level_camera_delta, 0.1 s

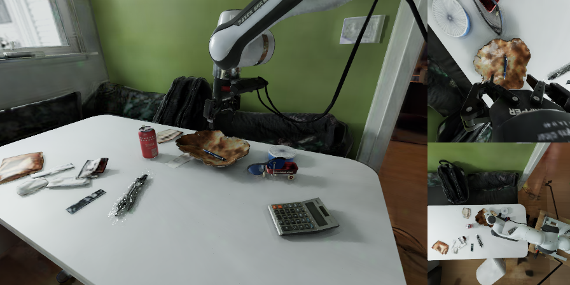R 18 274 713, -10 99 9, -73 -1 -68, 88. Camera 427, -1 43 90, 100 3 0

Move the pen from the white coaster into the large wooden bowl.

done
